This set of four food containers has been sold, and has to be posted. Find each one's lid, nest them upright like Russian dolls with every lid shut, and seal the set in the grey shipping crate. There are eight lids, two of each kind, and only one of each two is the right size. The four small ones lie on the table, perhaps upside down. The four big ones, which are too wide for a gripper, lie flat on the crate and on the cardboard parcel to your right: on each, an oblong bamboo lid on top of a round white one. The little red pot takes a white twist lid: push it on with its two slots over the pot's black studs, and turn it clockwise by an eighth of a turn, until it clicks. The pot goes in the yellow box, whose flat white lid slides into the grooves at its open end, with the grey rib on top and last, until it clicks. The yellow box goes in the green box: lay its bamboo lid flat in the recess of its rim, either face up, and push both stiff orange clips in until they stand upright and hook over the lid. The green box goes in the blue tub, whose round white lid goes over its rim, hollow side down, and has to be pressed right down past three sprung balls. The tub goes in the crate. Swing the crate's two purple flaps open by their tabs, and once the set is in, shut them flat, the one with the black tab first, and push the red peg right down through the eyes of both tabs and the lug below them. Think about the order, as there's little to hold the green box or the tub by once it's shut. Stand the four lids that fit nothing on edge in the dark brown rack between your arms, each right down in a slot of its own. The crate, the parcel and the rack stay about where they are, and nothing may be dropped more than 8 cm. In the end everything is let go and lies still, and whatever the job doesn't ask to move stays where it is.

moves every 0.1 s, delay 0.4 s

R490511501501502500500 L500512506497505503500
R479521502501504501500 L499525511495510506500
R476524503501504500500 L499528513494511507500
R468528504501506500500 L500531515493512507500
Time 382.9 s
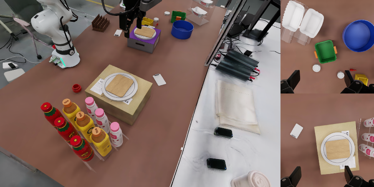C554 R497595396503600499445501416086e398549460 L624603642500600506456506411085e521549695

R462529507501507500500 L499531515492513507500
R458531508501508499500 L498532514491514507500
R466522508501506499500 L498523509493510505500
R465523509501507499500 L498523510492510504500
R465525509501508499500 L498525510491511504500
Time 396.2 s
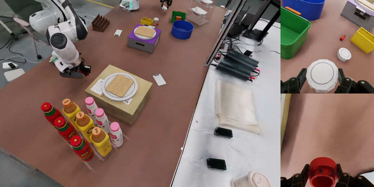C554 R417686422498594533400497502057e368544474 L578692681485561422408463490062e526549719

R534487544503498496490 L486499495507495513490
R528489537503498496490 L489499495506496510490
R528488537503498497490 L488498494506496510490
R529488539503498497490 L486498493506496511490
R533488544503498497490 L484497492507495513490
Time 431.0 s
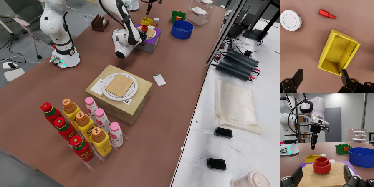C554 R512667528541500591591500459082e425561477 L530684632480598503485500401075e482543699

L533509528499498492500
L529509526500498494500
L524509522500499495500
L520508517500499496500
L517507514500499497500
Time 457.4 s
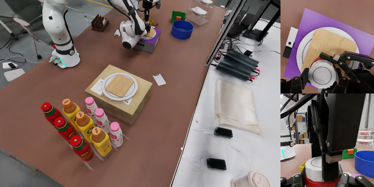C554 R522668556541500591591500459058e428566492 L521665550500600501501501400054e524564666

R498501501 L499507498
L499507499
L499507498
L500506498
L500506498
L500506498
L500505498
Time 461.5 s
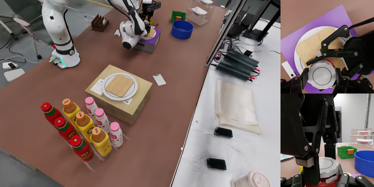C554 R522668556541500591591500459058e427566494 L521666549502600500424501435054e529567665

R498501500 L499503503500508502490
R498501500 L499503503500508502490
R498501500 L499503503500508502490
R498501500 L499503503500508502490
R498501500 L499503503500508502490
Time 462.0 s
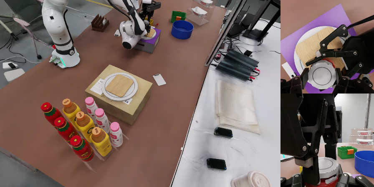C554 R522668556541500591591500459058e427566494 L521666549502600500422501437054e529567665

R498501500 L499503503500508502490
R498501500 L499503503500508502490
L499503503500508502490
L500503503500508502490
R498501500500500500528 L500502503500505502490
R498501500500500500528 L500501503500502502490
R499501500500500500528 L500501503
R500504498499500500522 L500501504
R504511490498502501509 L500499504
R506513488498503501500 L498497504
R507514489498503501500 L498495504
R508513489498503501500 L499495505
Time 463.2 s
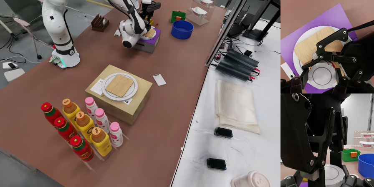C554 R520665559539498592592500461081e426565494 L521667549501600500422501437054e529567665

R508511491498503501500 L499495505
R507508495 L499495505
R505505498 L499495506
R505502500 L500495506
R505500501 L500497506
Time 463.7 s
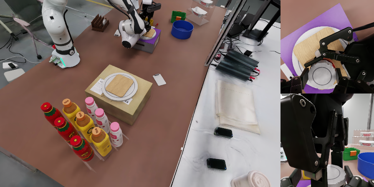C554 R520667557540500592592500460085e426565494 L521667549500600499421500438054e530568665

R505499501 L500498506
R504499501 L500499506
R503499502 L500499506
R502500502 L500500505
R501500502 L500500504
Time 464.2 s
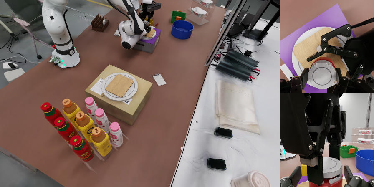C554 R520668556541501591591501459085e427565494 L521666548499600499421499439054e530568665

L501500502
hold
hold
hold
hold
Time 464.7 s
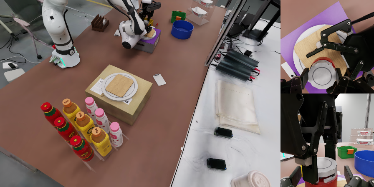C554 R522668556541500591591500459085e427566494 L520666550500600500421500439054e530567666

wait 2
L500485502500500499490
L501468505500501498490
L503452518500505495490
L506441530500509492490
L509438544501512489490
L512442555502515487490
L514450563505518487490
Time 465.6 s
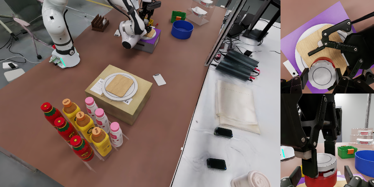C554 R521668556541500591591500459085e427566494 L520662551500600500421500439054e528564668

L516457567507520487490
L517471560508519488490e366468535
L518484544506514489490e376481519
L521490541506515487490e378493512
L520488533503514487490
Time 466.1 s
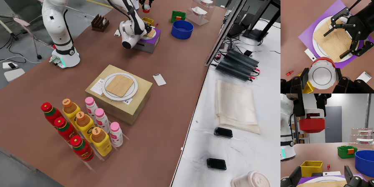C554 R521668556541500591591500459085e427566494 L521640566507600501411507455054e516551683

L518489533501516490490
L514492533501518493490
L512497529500517496490
L510507528500518499490
L509515529499519501490
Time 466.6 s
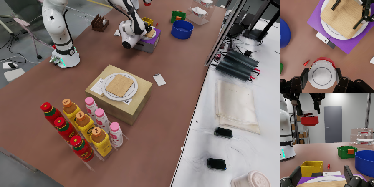C554 R521668556541500591591500459085e427566494 L524637586513599510404515475054e483544692

L507518528499518501490
L506523527499518502490
L505525526498518502490
L504528526498519503490
L504530525497519503490
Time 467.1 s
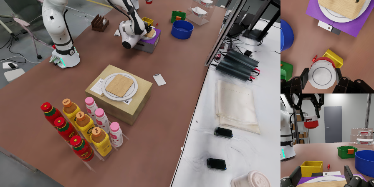C554 R521668556541500591591500459085e427566494 L527640599515598511401516496054e469545698

L503532525496519503490
L502533523496519503490
L501522515496514502490e502498514
L501522514496514502490
L500523512496515503490
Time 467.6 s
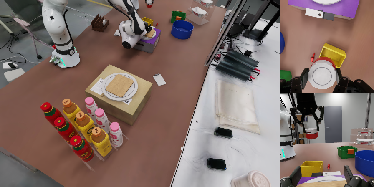C554 R521668556541500591591500459085e427566494 L530653611510599509402509517054e466545703

L499526512495516504490
L499524510496514503490
L498522507496512503490
L497519503497511503490
L496516500497510503490
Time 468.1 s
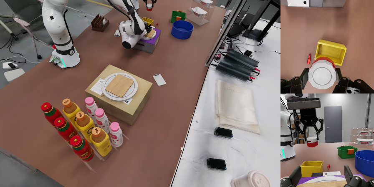C554 R521668556541500591591500459085e427566494 L531664620506600505406504534054e467545706

L496514497497509503490
L495513494497508503490
L495512493497507503490
L495512493497507503490
L495511493497506503490
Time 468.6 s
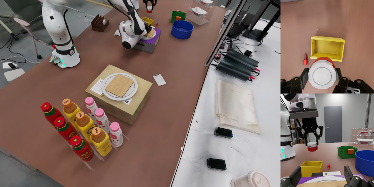C554 R521668556541500591591500459085e427566494 L532672627504600503410502544054e468544708

L495511493497506503490
L495509491498505503490
L495507490498505502490
L495505488498504502490
L495504488498504501490
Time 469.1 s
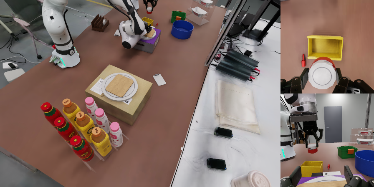C554 R521668556541500591591500459085e427566494 L533676630502600502413501549054e470544708

L495503488498503501490
L495503488498503501490
L496503490498503501490
L497502493
L499501496
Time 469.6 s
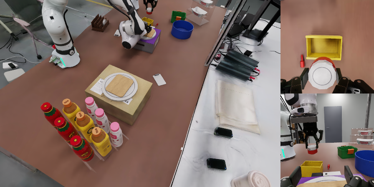C554 R521668556541500591591500459085e427566494 L533677630501600501413500550054e471544707

L501499497
L501498498
L501497499
L501498500
hold
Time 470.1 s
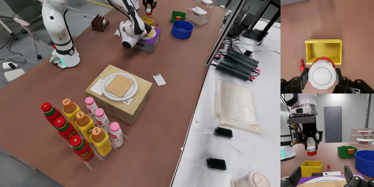C554 R521668556541500591591500459085e427566494 L531678627500600499415500552054e473543707

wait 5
R493501486
R487501472
R487500473
R480495467
R474491463501497499500
R475490468502496498500
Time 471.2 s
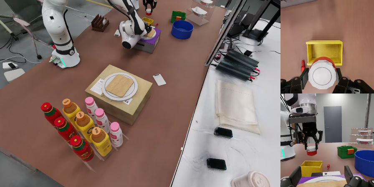C554 R522668555542501591591500458085e427565494 L531677627500600499415501553054e474543707

R471484467501496499500
R466481468499496499500e477479483
R463478470498496499500e471476483
R454484480495496501491
R445492492492495502491
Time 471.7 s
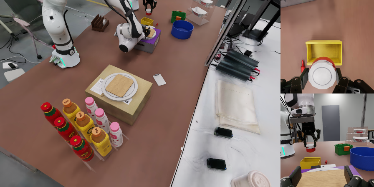C554 R518668544543502590590501457085e425563491 L531677627500600499415500553054e474543707

R439501501488494504491
R450502505490494502500
R451503506490494502493
R451506505489494502493
R447511504487494502493
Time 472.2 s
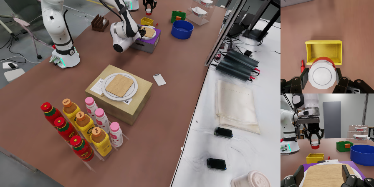C554 R508665534542508591591500458077e417556486 L531678627500600499415500553054e474543707

R456506504490495501500
R455506507489494501494
R454507510487493501494
R451510514485493502494
R450511520483492503500
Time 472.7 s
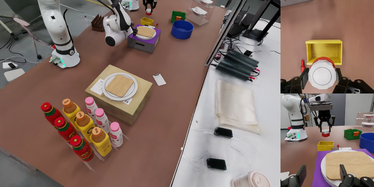C554 R492669537537524590592501461069e404549482 L531677627500600499415500553054e474543707

R451511524483492504500
R458508524484493504500
R464509527484494504494
R468511530484494504494
R474511529486495504494
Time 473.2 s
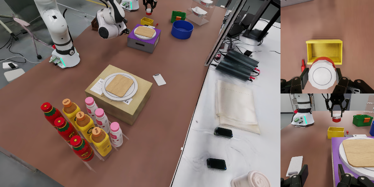C554 R475676542530545584594498467063e393546480 L531677627500600499415501553054e473543707

R477513533485495504500
R483512534485496504500
R488511535486496504500
R494510529490497503500
R497513525491496502500
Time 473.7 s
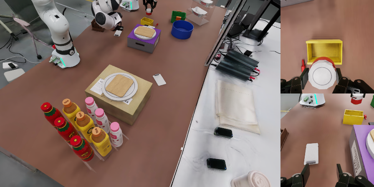C554 R463681550522562575596499473057e386544480 L531677627500600499415501553054e473543707

R500515520491496502500
R501516518491496503500
R501514518492496503500
R501513518493496502500
R501512517494496502500
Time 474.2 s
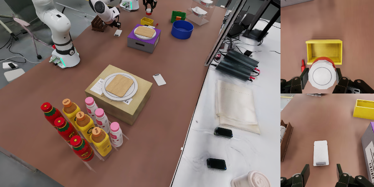C554 R456683560518573566597499475057e385545485 L531677627500600499415501553054e473543707

R501511516494495501500
R500510515494496501500
R500510515495496501500
R501509513496496501500
R502508510497496501500
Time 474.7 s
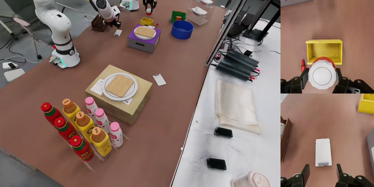C554 R455686564515579560597500477057e387546490 L531677627500600499415501553054e473543707

R503507508498497501500
R503506507498497501500
R503506507498497501500
R503506507498497500500
R503506506
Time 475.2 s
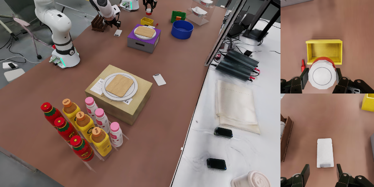C554 R454687566513581557597500478057e388546492 L531677627500600499415501553054e473543707

R502505504
R502504501
R502501499
R502499498
R501497498
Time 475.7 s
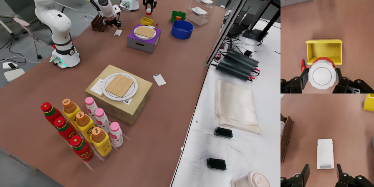C554 R455688568512582556598500480057e389547494 L531677627500600499415501553054e473543707

R500497499
R499497499
R499497500
R499497500
R499497500
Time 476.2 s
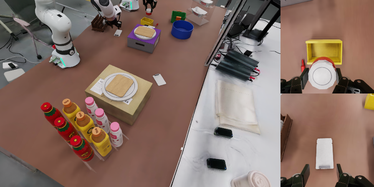C554 R455690568512582556598500480057e390547495 L531677627500600499415501553054e473543707

R499497500
R499497500
R499508503 L498504496495500504490
R499519506 L496508492490499507490
R499530508501499500500 L494512487485500510490
R501540511 L493516485482501511490
R503543512 L492519485483501511490
R505542512 L492522486485501510490
R506537511 L494523489490501508490
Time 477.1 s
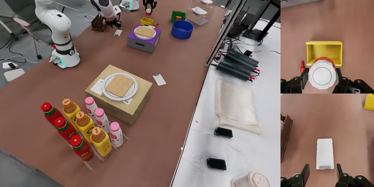C554 R455690568512582556598500480057e391548496 L531678626498600495414500551054e474543707

R506531510 L497523491493501505490
R505525508 L498522493496501503490
R505521507 L499520494497501502490
R504516505 L499516495
R504512504 L500511495
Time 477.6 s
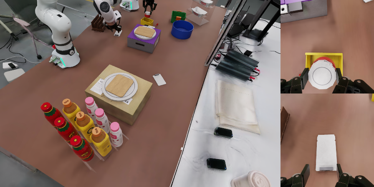C554 R454701570510582556598501481057e397552504 L529682623487597478414500551054e480542707

R504510504 L500510495
R504509503 L500510495
R503509503501500499460 L500511495
R503509502501500499460 L500513495
R503509501501500499460 L501514496
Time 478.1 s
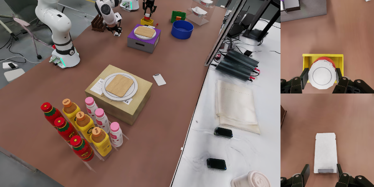C554 R455705572510582556598501481057e400554508 L528687623486596476414500551054e485542703

R503507501500500499460 L501515496
R502504501500499500474 L501513496
R500505499499499500483 L500510495
R498505498499499500494 L501508497
R497504497 L503506499
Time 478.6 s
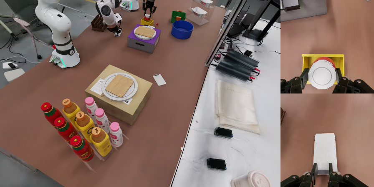C554 R455706572511581557598501481021e401555508 L529688623486596476414500551054e487542702

R497504497 L504506500
R497504496 L505506502
R497503496 L503507502501500500490
R497503496 L502508501503500498490
R497503496 L501509500506501497490
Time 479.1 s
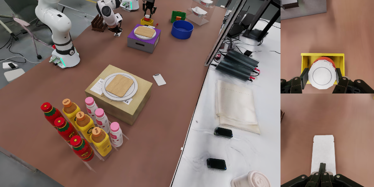C554 R456706573511581558598500481000e401556509 L529690623485596476414500551054e488542701

R497503496 L500510499508500496490
R497503496 L500510498509500495490
R497503496 L501510496508499495490
R497503496 L502509495508499495490
R497503496 L502509494508499496490
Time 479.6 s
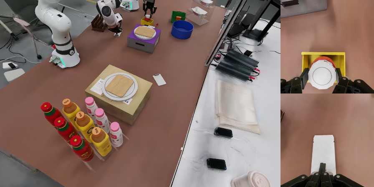C554 R456706573511581558598500481000e401556509 L530690624487597479415500552054e488542701

R497503496 L501510493507500497490
R497503496 L500511492506500498490
R497503496 L499513492504500500490
R497503496 L499514492
R497503496 L499512492
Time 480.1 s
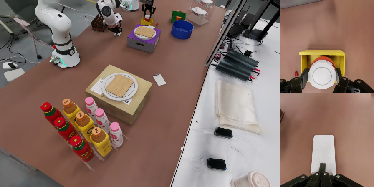C554 R456706573511581558598500481000e401556509 L529691625496599491415502552054e487542700

R497503496 L499510492
R497503496 L500508492
R497503496 L500506492
R497503496 L500506492
R497503496 L500506492
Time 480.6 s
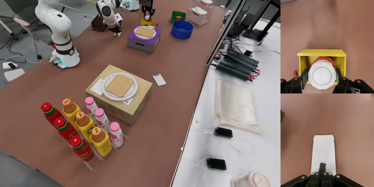C554 R456706573511581558598500481000e401556509 L529693625499600496415501552054e490542697

R497503496 L500506493
R497503496 L500505495
R497503496 L500503497
R497503496
R497503496
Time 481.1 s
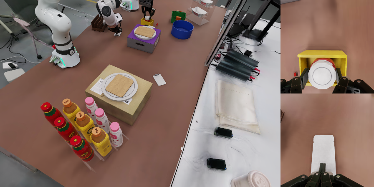C554 R456706573511581558598500481000e401556509 L529694624498600495415501552054e491542696

R497503496 L500498501
R497503496 L500498501
R497503496 L500498501
R497503496 L500498501
R497503496 L500498501
